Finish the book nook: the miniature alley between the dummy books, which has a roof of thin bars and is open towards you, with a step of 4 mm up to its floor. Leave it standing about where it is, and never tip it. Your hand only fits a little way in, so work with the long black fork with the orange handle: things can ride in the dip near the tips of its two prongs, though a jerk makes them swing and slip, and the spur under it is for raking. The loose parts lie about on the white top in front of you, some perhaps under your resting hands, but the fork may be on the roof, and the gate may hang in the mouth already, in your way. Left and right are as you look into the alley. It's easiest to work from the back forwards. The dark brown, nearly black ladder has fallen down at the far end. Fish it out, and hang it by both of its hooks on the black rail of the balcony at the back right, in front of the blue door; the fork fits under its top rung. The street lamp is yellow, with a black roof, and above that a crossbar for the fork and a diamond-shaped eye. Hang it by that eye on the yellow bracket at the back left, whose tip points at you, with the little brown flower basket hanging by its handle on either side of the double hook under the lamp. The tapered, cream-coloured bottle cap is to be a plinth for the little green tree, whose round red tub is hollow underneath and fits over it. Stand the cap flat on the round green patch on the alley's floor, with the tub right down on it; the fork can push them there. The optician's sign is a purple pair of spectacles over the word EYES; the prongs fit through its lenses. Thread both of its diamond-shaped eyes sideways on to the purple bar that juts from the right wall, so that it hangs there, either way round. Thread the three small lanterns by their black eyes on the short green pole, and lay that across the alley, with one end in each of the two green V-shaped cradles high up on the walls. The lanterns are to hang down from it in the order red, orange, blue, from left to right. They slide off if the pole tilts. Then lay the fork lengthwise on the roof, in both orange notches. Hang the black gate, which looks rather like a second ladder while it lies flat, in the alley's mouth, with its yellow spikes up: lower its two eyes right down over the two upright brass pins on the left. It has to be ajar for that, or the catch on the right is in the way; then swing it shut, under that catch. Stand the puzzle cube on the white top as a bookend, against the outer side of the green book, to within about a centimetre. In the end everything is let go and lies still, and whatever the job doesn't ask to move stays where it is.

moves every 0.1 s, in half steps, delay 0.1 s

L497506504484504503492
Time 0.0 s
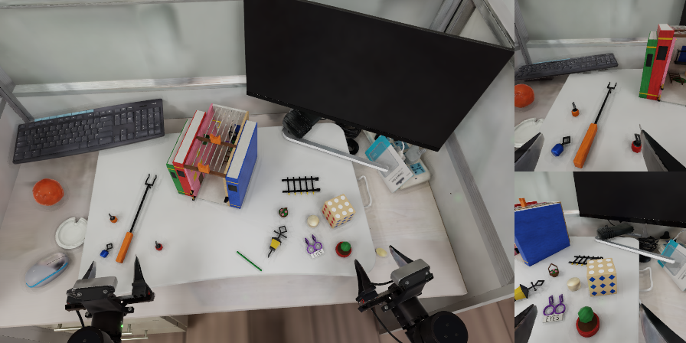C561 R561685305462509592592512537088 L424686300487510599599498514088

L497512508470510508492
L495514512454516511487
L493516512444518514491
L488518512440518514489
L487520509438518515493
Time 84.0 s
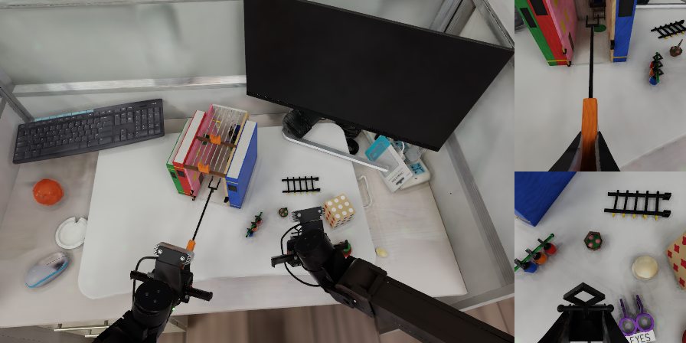C561 R523697318471566570595512528026 L459691299520550584597501477014

R503454521569466499490 L472496447504498500490
R507468514553476503490 L485500474
R509484509534486506490 L491506491
R504492504516494505490 L495512498
R498488505509498505490 L496510500
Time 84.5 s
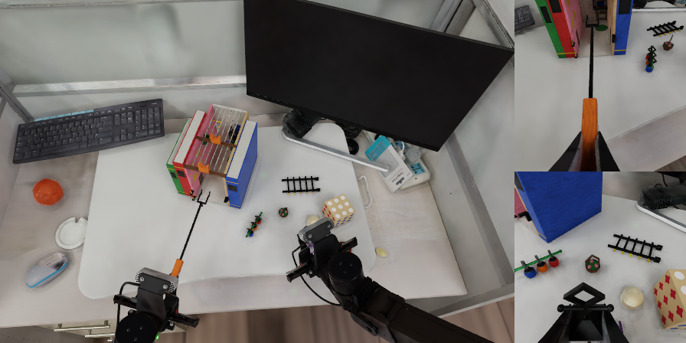C561 R526695319459542581589501545026 L456689292521547586597500476014

R495486507506498504490 L496510500
R496490506 L496508500
R497492504 L496506502
R497492504 L498504501
R497494504
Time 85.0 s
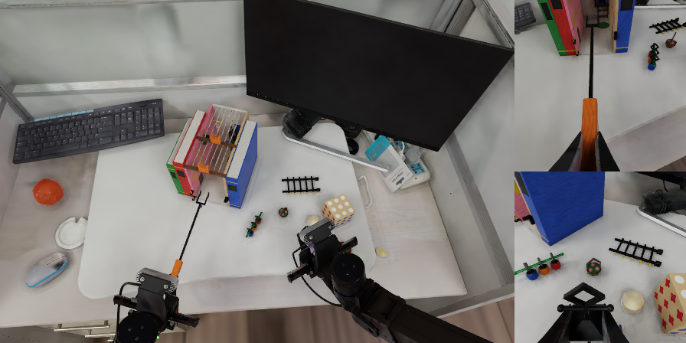C561 R525694320458540581589501546026 L456690292520548585597501477014

R499496503
hold
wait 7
R494502514501502502490
R486502527
R473506549502504499490
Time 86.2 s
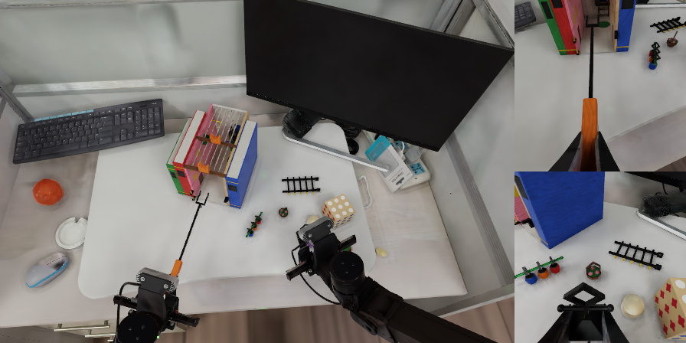C561 R524694322458539582589501545026 L455690292519548585597501477014

R464510567502506499490
R465514569
R471512563502506499490
R477506549
R482502540
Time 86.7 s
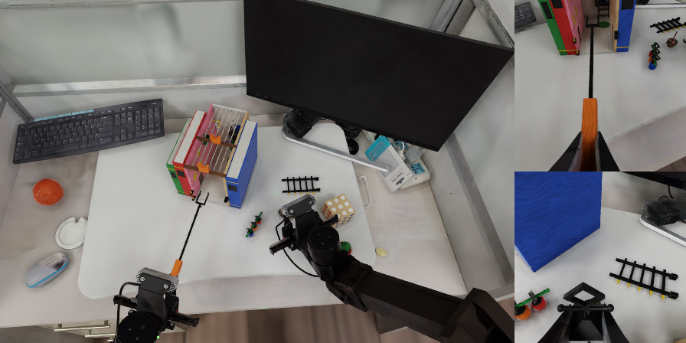C561 R517697337461540583591500542026 L456690292519548585597501477014

R490490525499500498490
R495482513
R499478503 L501496493499514503490
R502474499 L503494483499528507490
R502470495499498498490 L506488477497538508490
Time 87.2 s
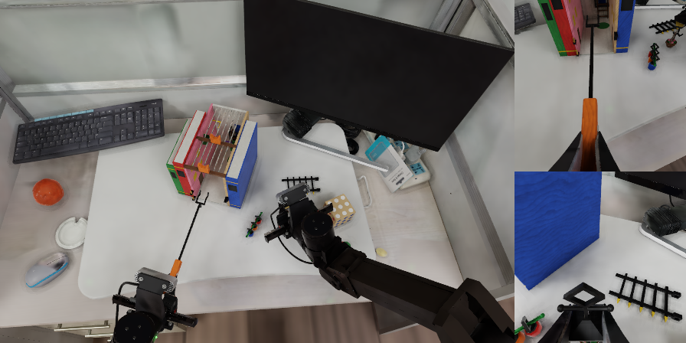C561 R515694341462540583591500542026 L455690292522548585597501474014

R501470493499496498490 L508482476499542507490
R503472474500472496490 L508478480500542504490
R505472455500450496490 L511480481500542504490
R507478443500436496490 L514476484502546504490
R508486436500432496490 L514474484502548504490
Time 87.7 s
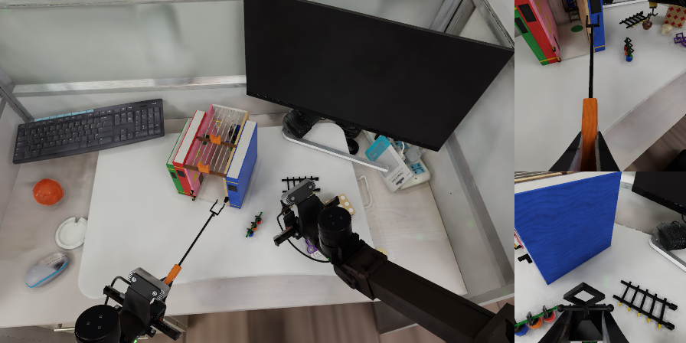C561 R516686337447539575581499559025 L454686289541550576587504451014

R511492432500432496490 L518470487504554503490
R512490429500432496490 L522466489504560503490
R512490429500432496490 L527464496503564501490
R512486429501432497490 L531460500502566499490
R514486429501434497490 L541458506502566499490
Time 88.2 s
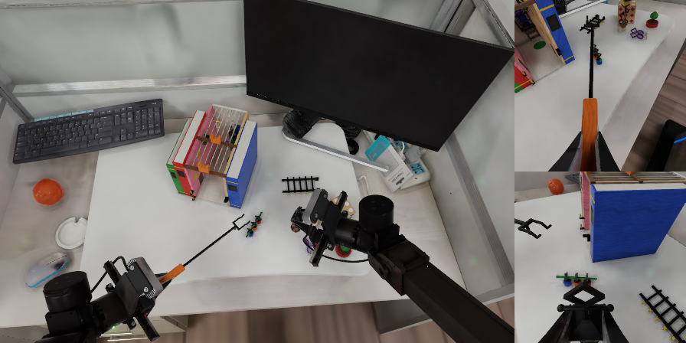C561 R520682324418540540543497590025 L455679289564553555562506422014

R516486429502434499490 L548456507501566497490
R514490437497442499490 L559458516495556494490
R512490443494450501490 L569458522489546492490
R513490445498454501490 L567470514491528491490
R514488442501454502490 L559482502494514492490
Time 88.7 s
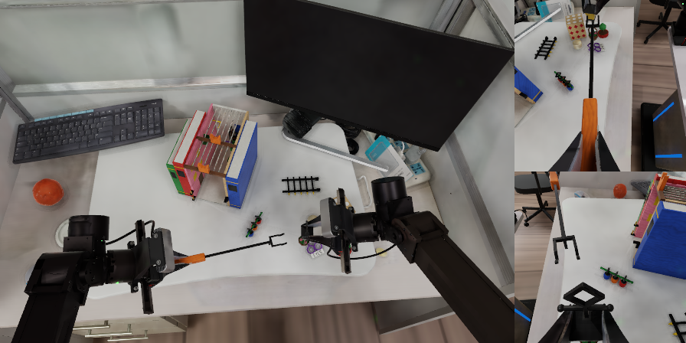C561 R523678313409541503501494600025 L466672296580556522525503403014

R509490455493468504490 L534488497496504493490
R506488471483480502490 L514492497
R500490482486490503490 L504494494
R499492485488496504490 L503494492
R498492487491498504490 L505494491
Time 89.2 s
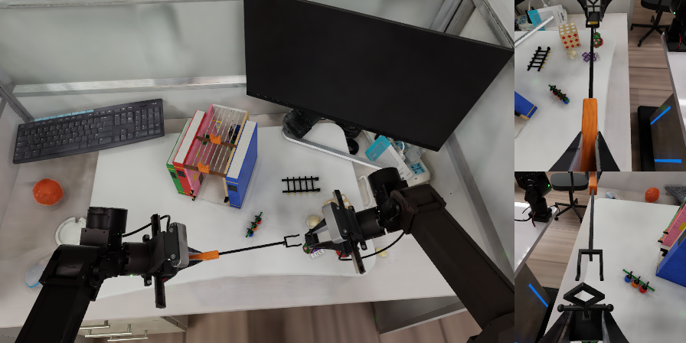C561 R525677308411542485482497598025 L471671297581555520522502402014

R497492490493500504490 L505494491
R497492490494500505490 L505494491
R499494489494500505490 L505494493
R498494492493500504490 L503496496
R499496494
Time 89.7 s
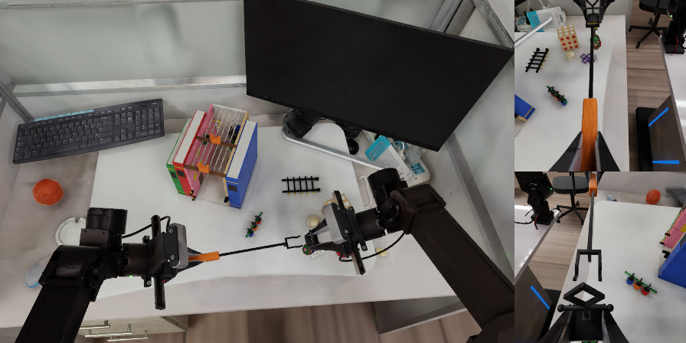C561 R525676307410541484482498598025 L471670296582554519521501402014

R500496496
hold
hold
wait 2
R490496498496500502490
R479492499495500503490
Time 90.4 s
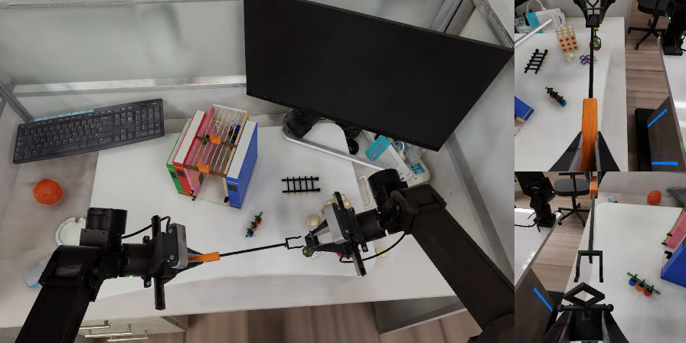C561 R525675307410540484483501598025 L472670296582554518521500402014

R472492498496500504490
R470492499496500504490
R475500499
R477506498501500502490
R486512498
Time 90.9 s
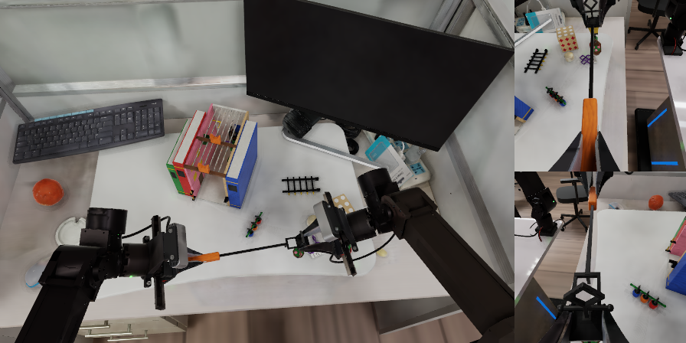C561 R519674306409537482482504598025 L472670296582554518521500402014

R493514499504498500490
R498510501
R498506501
R498506501504500498520
R498506501502500499520
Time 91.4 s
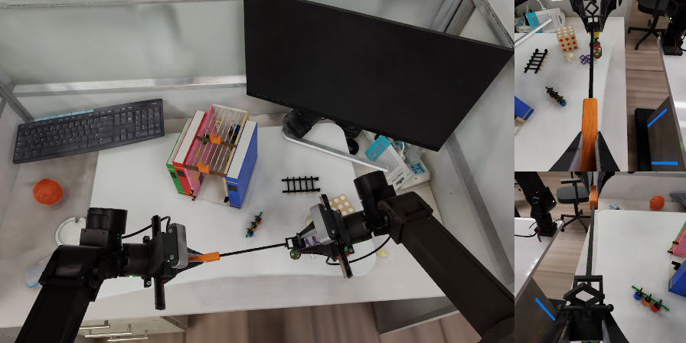C561 R518676305409537482482503598030 L472670296582554518521500402014

R499506503502500499514
R501504502
R501504502
R500504500
hold
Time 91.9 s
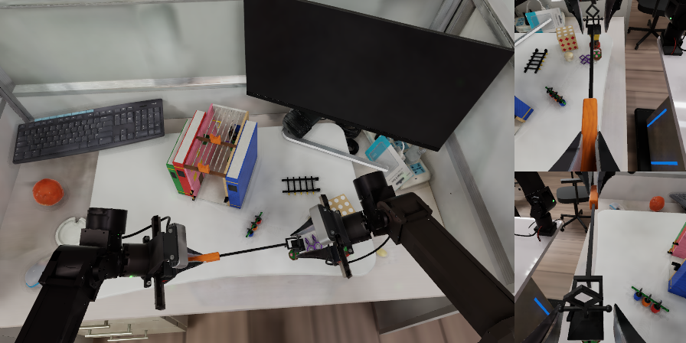C561 R518676305409537482482502598044 L472670296582554518521500402014

R521502501504498498500
R543498501506496499500
R561506510493510486500
R563512516480524474500
R544524521472538462508 L493498495498492501490
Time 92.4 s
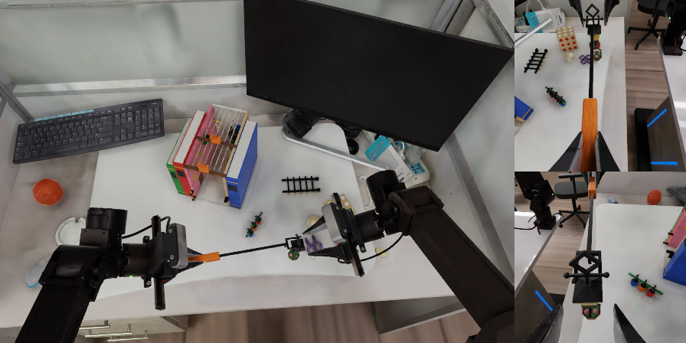C561 R526677307410541485485504599044 L472670296582554518521500402014

R521528521469548455508 L486498489498486501490
R512532519471550454517 L470500479496472500490
R511536517473550453513 L456504475494460501490
R513538513475548454508 L450506471494450501490
R512536512477548453500 L451510468494446501490
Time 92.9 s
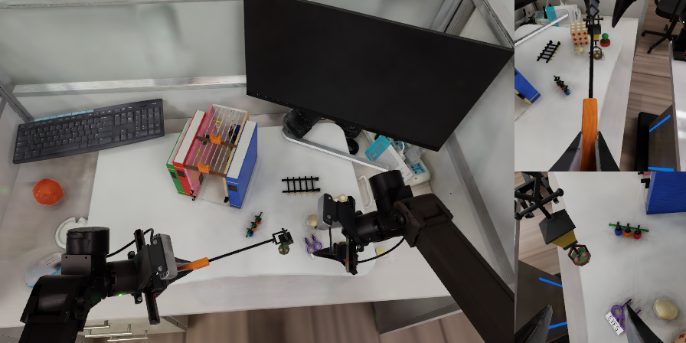C561 R530685311430571502527524593063 L465669290577553535542499409014

R513532513477548453500 L454512474494442501490
R513530513480546454500 L458514478494442501490
R516534510477546453500 L460514486496440500490
R518534509477548453500 L462516492496438500490
R516532510477546453500 L469514500497444499490
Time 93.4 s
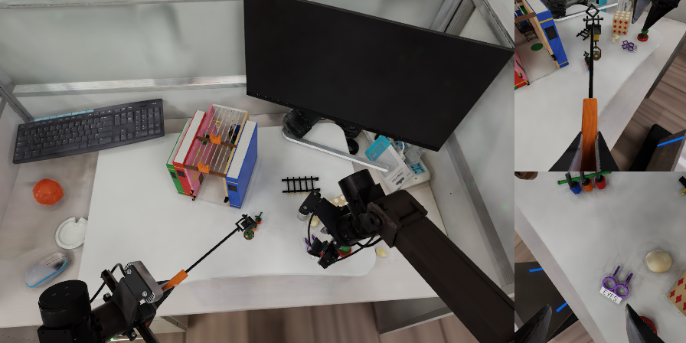C561 R532693313461592506564522574064 L458672282556554562575498434014

R515530508479544452500 L470512506500448500490
R518530505479548452500 L474510511503454501490
R521528503478552451500 L477506512504458500490
R516524505482538460500 L478504515506460499490
R508520507487520469500 L478502515506458499490
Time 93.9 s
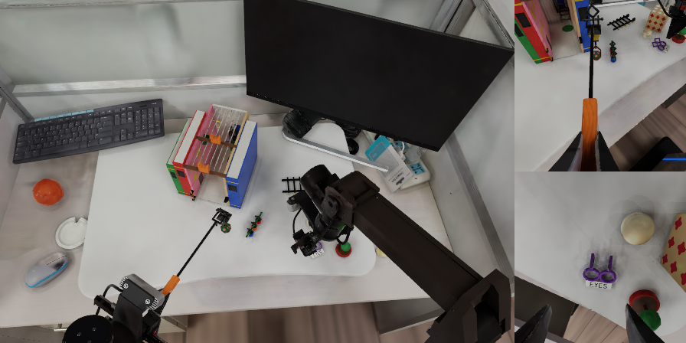C561 R534700315493600497587508548064 L456675281540556573588498453014

R505508506494508483500 L480504519505454497490
R507502501498502492500 L478510520504450496490
R509496500 L489514532506458499490
R508496503 L501514542508466503490
R507496501 L503510543509478505490
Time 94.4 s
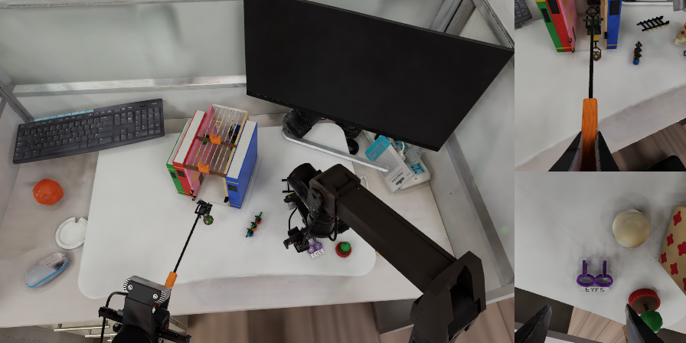C561 R534702316501600493590502543064 L457680285520556580597500476014

R507496501 L497506539508486503490
R505498502 L493498526508492503490
R503498501 L495494513507496501490
L493492508505496502490
L493494508505494502490
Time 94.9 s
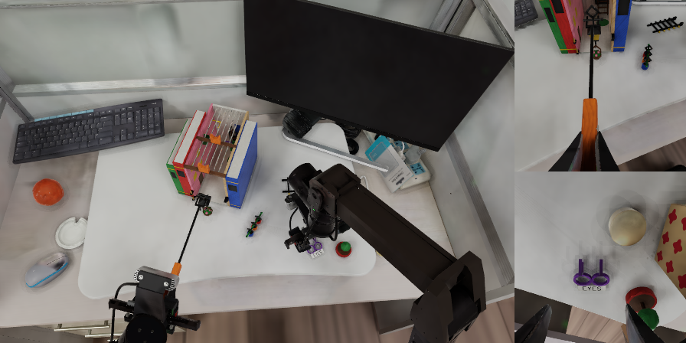C561 R535702316503600493590501543064 L457681288517556581598501479014

L491494509505492502490
L491492509507492501490
L495492518507494501490
L503494523505498502490
L511498539503502501490
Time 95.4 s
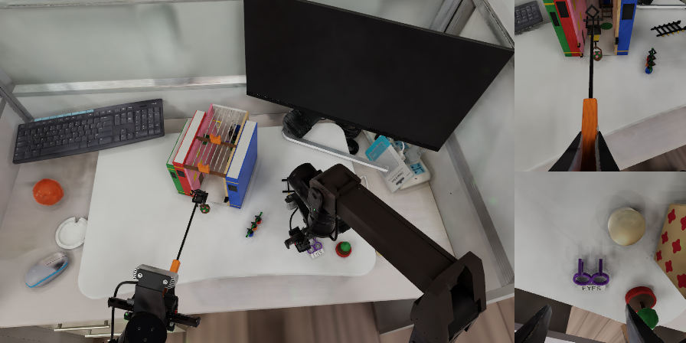C561 R535702316503600493590501543064 L457681290514554583598502482014

L519502551502506499490
L521504565504506498490
L522502572505504497490
L521500570
L518498564
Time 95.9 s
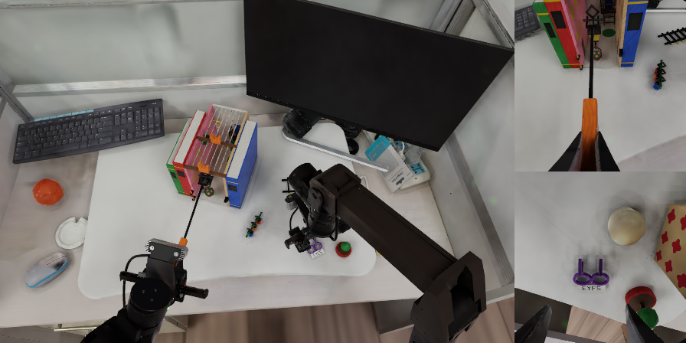C561 R535701316503600493590501543064 L459683304514554583598503482014

L512496547503500496490
L507496532501498497490
L505496515
L504494507
L504492503
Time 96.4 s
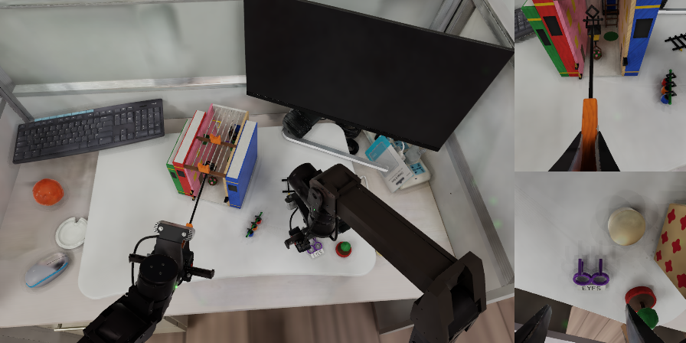C561 R535701316503600493590501543064 L460685311513555582598503483014

L504490503
L504492503
L504492503
L504494503
L501496502
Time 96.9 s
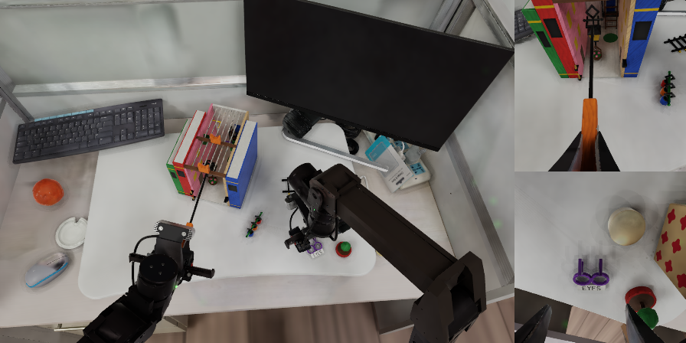C561 R535701316503600493590501543064 L461685312513555583598503483014

hold
hold
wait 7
R501512502 L504500513
R499526503 L508498525502502499490
R497544504503500501500 L510500544
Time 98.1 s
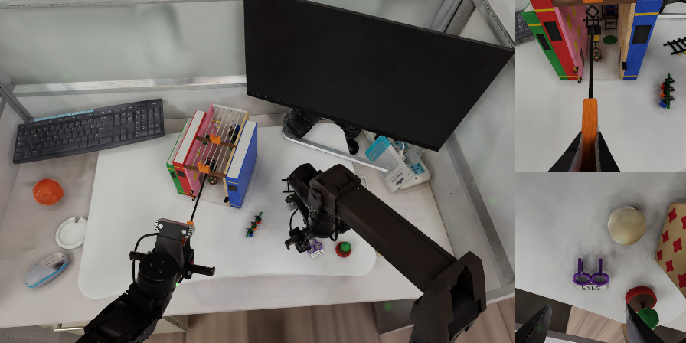C561 R535702315503600493590501543064 L461684313514554583598502483014

R496554506 L513500558504502500490
R499550503 L515502557
R502544499499500498500 L513500549
R502526499 L510498544
R500514500 L510498544
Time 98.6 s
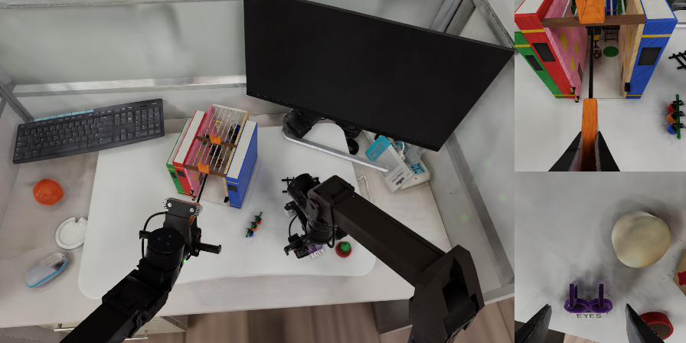C561 R535712315503600493590500543064 L464685326514553584598502483014

R500506500498500501466 L507496537
R500506500498500501466 L503494532
R500506500498500501479 L499490525498502501490
R499506498498500501491 L497488521
R499506498498500501491 L499494516
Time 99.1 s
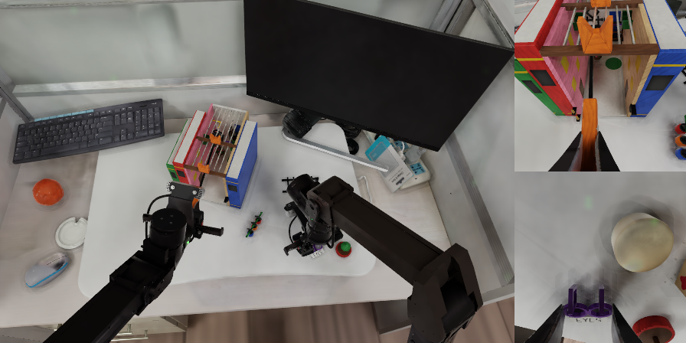C561 R535712315503600494590500543040 L464683334514552584598501483014

R499506498498500501491 L502504513
R501492497 L503508505
R503478496 L502506499
R500450496500492504490
R498426496505484511490
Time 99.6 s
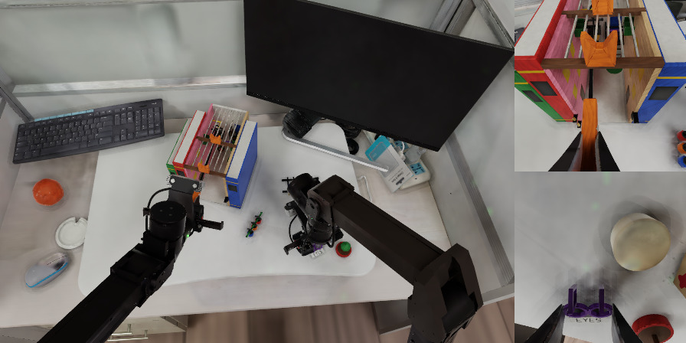C561 R535710315503600493590501544040 L464683336514553584598501482014

R495430498516468528490
R493448499522456540490
R492466497524452544490
R488470499525452546490
R489470496525452546490
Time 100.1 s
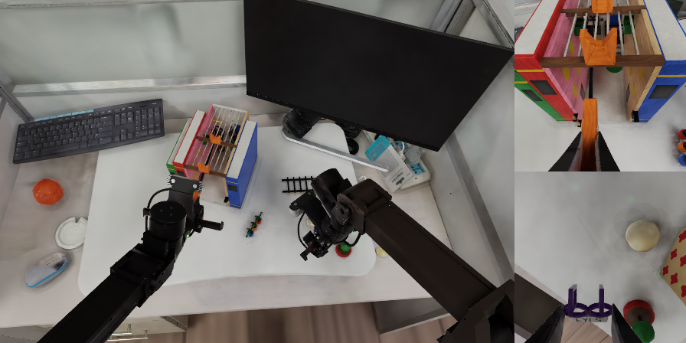C561 R535699314476597503572515568040 L464683336514554583598502482014

R488470495527452545490
R488470495527452545490
R488468493527452547490
R488468490526452548490
R490466489526452548490
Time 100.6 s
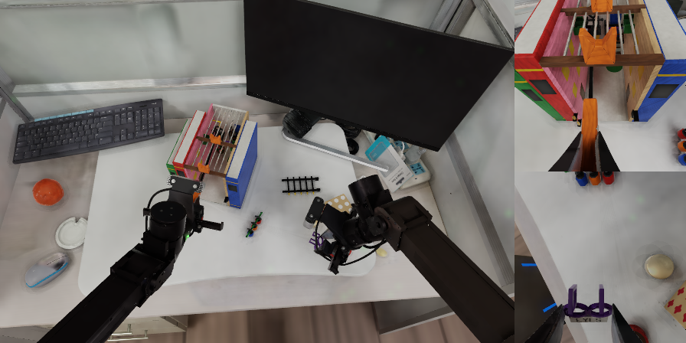C561 R534695312446584506542521588040 L464683336514554583598502482014

R489466487527452547490
R490466485528452548490
R491466487527454547490
R492468484523456547490
R494468483525456546490
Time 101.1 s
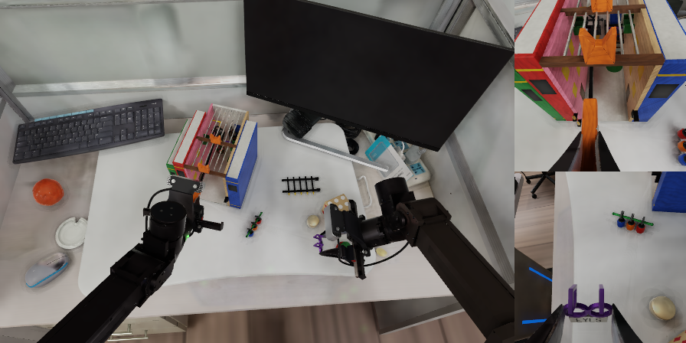C561 R534690310419558494501510599040 L464683336514554583598502482014

R493466481527456545490
R495472489514472533490
R497480495497488521490
R496484497495496513490
R496486497497500508490
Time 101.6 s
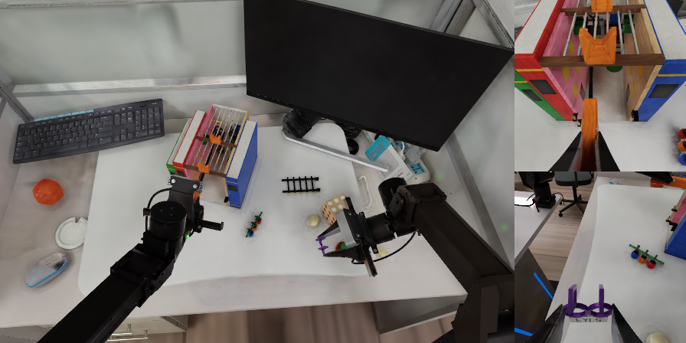C561 R534687309411543483481500598040 L464683336514554583598502482014

R495484498499500507490
R496486500498500505490
R496486500498500505490
R496486500498502505490
R497490499
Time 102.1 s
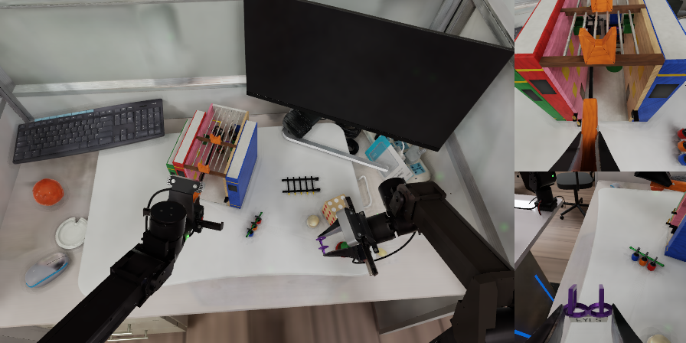C561 R534686309410540482481501598040 L464683336514554583598502482014

R497494499
R499496498
hold
hold
hold
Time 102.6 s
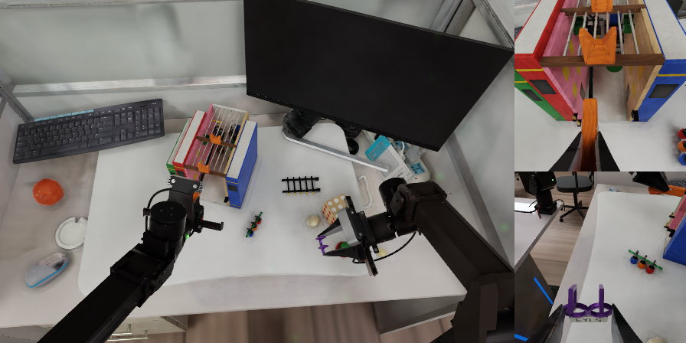C561 R533685309410540483481500598040 L464683336514554583598502482014

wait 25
L501498506
L503498510
L505500515
L504502518
L504504518502500499490
L504504518
L503508514
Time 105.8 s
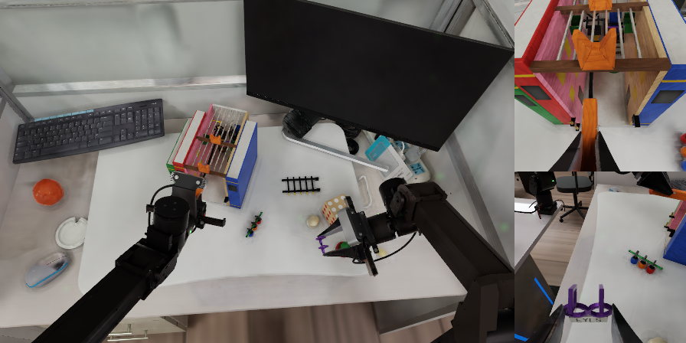C561 R533685309410539483481500598040 L465685339514555583598502482014

L502514508
L500514500
L497512495
L498510492
L497506490
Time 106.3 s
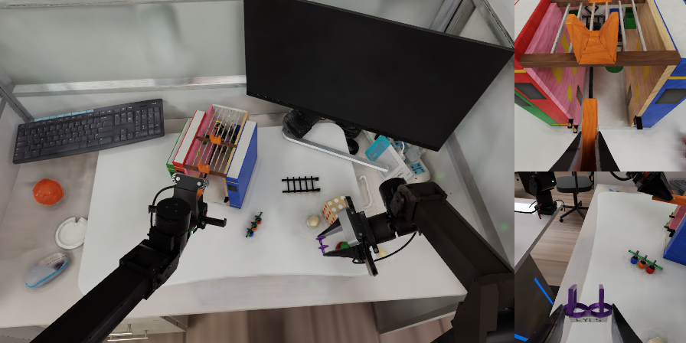C561 R533685309410539483481500598040 L465687339514554583598502482014

L496502488
L495500485
L497500484
L497500484
L495502471
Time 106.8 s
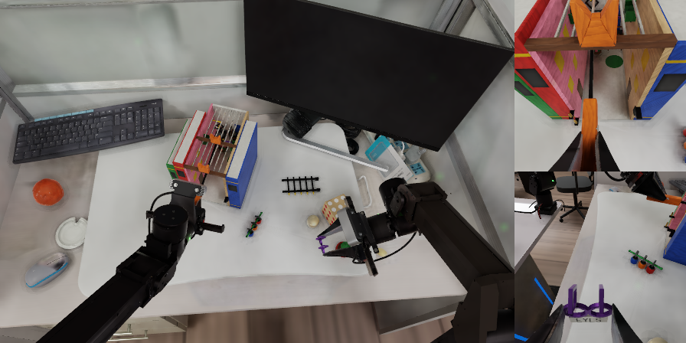C561 R533685309410539483481500598040 L464688336515553583598501482014

L492504457498498501490
L485506425
L478510397496494502490
L472514380498496501490
L468516375500500500490
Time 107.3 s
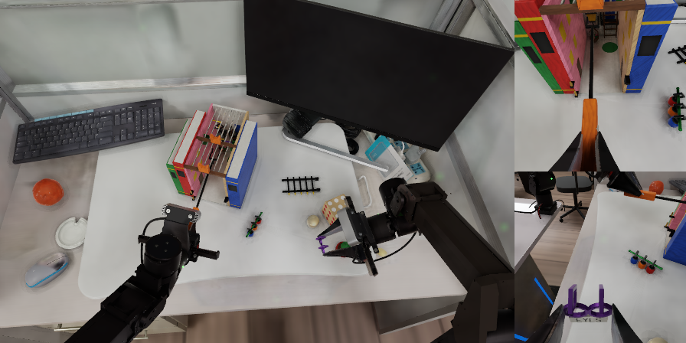C561 R533685309410539483481500598040 L462687319515552584598502481014

L462524383501502502490
L461530390502502504490
L471524418502502504490
L482512444504502500490
L489508474
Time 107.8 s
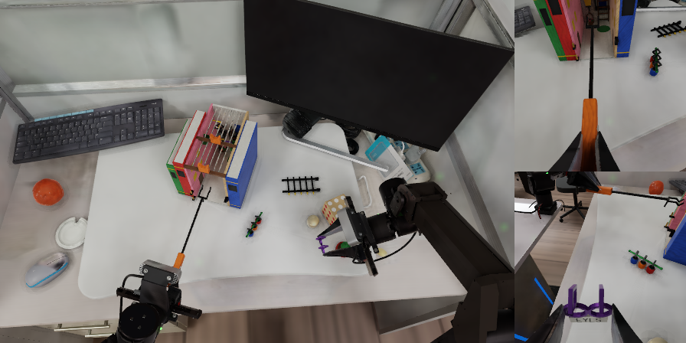C561 R533685309410539483481500598040 L456689295520547586597501477014

L491508491
L495508498
L496506500
L496506500
L496506500
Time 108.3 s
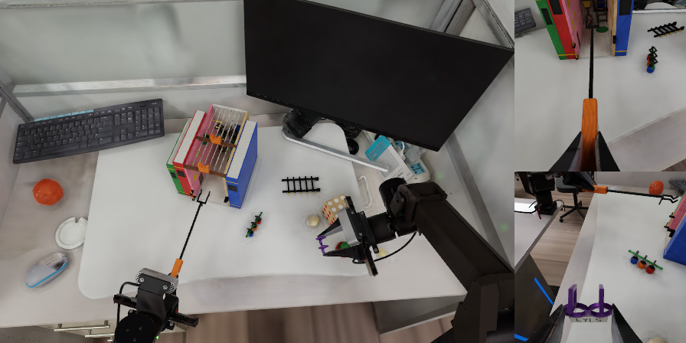C561 R533685309410539483481500598040 L456690293521546586597501476014

L496506500
L497504499
hold
hold
hold
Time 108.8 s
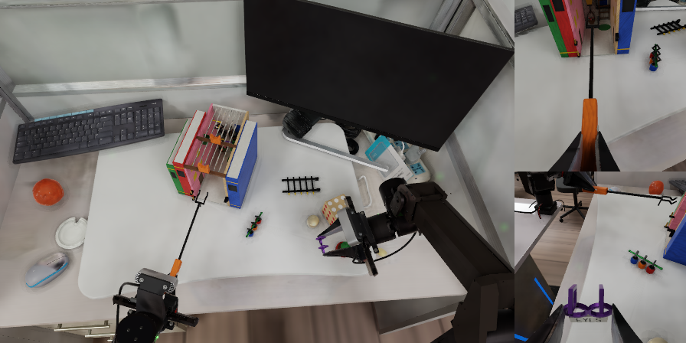C561 R533685309410539483481500598040 L455690293519547586597502477014

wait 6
R485500501496502500490 L504500494499514503490
R468500503493506499490 L508500485498526505490
R458498496498502501490 L513498480499540507490
R460498491505498502490 L514494480499544507490
R477500494 L518486482502546504490
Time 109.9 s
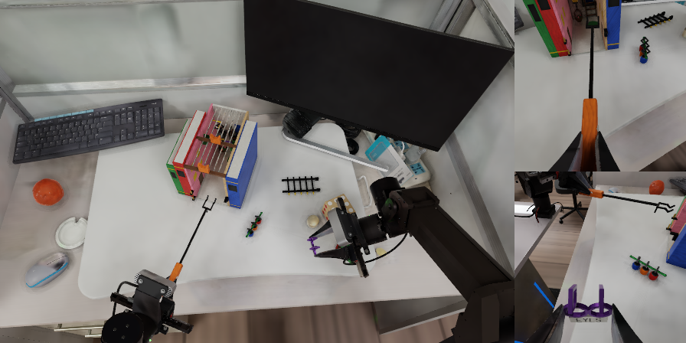C561 R528685307410539483482502598040 L455691290529549582593503465014

R491498500 L521484483504546503490
R499500503 L522484487504550503490
L523482488504554503490
L530480497506562504490
L536478500508568503490
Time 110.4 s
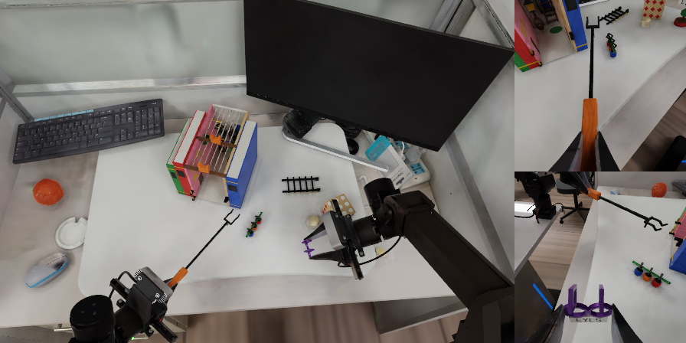C561 R526685307410539482481501598040 L457688289555551566574505433014

L544478507505570502490
L549478514504568500490
L556480519504566498490
L563480518503564496490
L555480513497548495490
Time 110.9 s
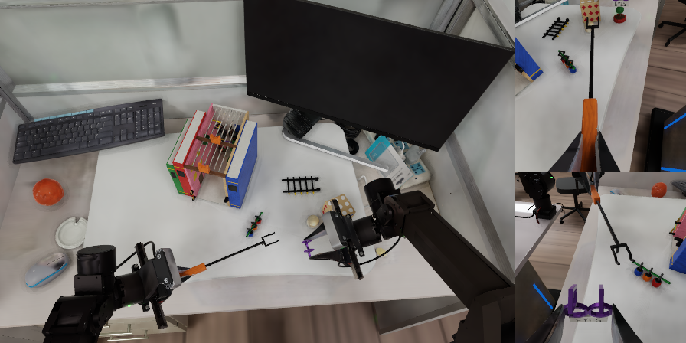C561 R526685307410539482481501598040 L466686294578555531534505406014

L545482509492530493490
L527486500494514492490
L513488496496508493490
L510486493498506492490
L510488493500504491490
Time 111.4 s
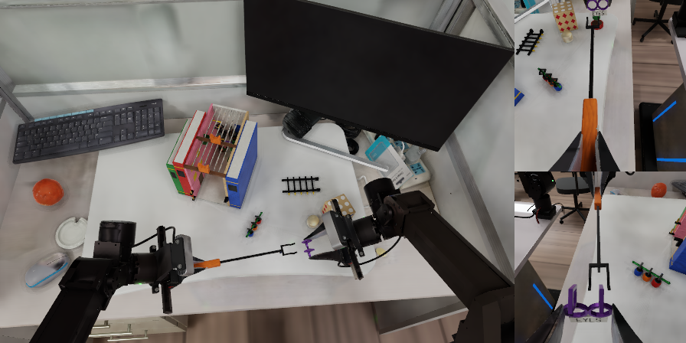C561 R526685307410539482481501598040 L471685297580556520523502403014

L507488492500504491490
L507488492500504491490
L505490493499504494490
L503494496
L502496499
